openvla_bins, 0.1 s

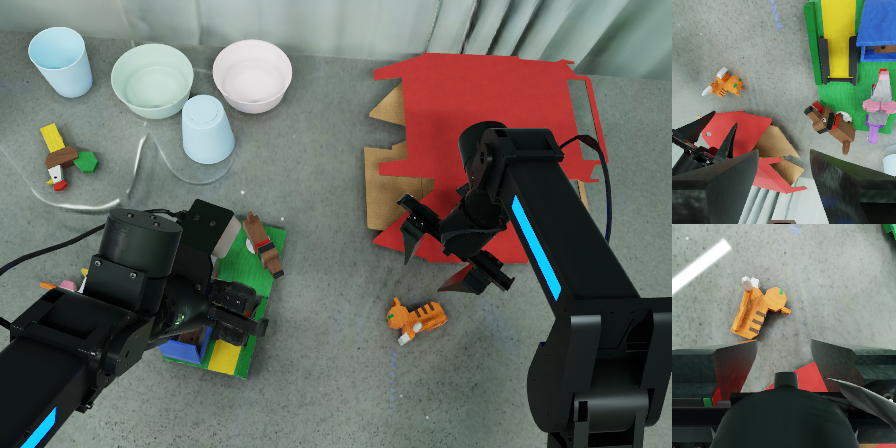R 121 64 837, -36 54 76, -76 -64 10, 54. L -108 79 695, 45 0 89, -85 -28 43, 43. Camera 853, 8 -40 -91

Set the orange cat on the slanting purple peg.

138 137 134 116 133 148 166 123 115 129 119 152 126 133
